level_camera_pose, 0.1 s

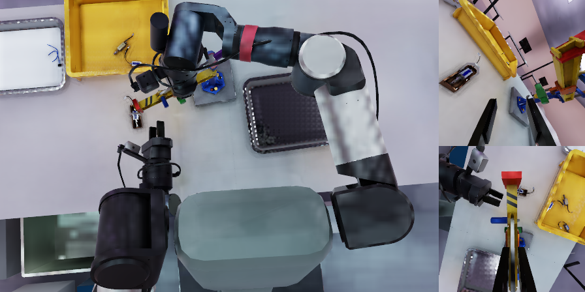R -112 881 269, -19 98 -8, -43 -1 90, 9. L -190 1034 179, -7 16 99, 54 -82 17, 45. Camera 1138, 0 99 11, 100 0 0
R472720317481598492457499590009 L453758295493516599554418517045

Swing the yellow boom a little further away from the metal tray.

L446762300492516598582444515045
